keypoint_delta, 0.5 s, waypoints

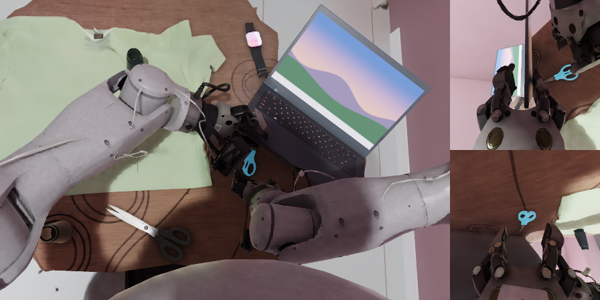R 201 758 87, 2 91 42, -99 -3 12, 75. L 193 658 166, 94 31 -15, -35 79 -51, 33. Camera 831, 18 96 20, 98 -18 0

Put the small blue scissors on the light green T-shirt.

R495510509504485522512499505 L500500500502496502498504498
